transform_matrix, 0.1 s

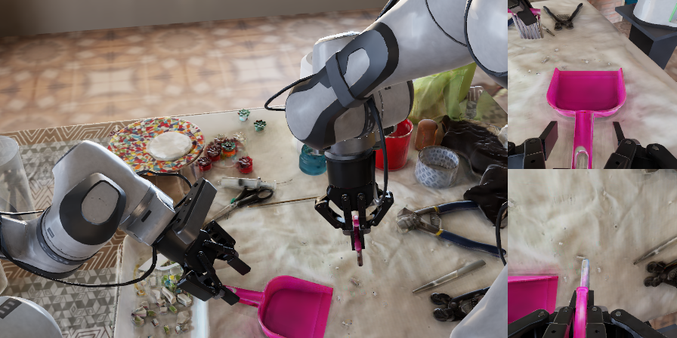R 373 -223 106, -30 -10 -95, -23 -96 18, 11. L 353 -14 58, -32 -70 -64, -91 42 0, 64. Camera -349 82 887, 76 -13 -63, -17 -99 0
right matrix: 0.925 -0.232 -0.303 0.373 -0.274 -0.956 -0.104 -0.223 -0.265 0.179 -0.947 0.106; gripper: 0.011
left matrix: -0.265 -0.909 -0.322 0.353 -0.583 0.417 -0.697 -0.014 0.768 0.003 -0.641 0.058; gripper: 0.064

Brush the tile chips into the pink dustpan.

right matrix: 0.923 -0.227 -0.309 0.368 -0.274 -0.955 -0.116 -0.227 -0.269 0.192 -0.944 0.108; gripper: 0.000
left matrix: -0.263 -0.911 -0.318 0.355 -0.585 0.413 -0.698 -0.013 0.767 0.002 -0.642 0.057
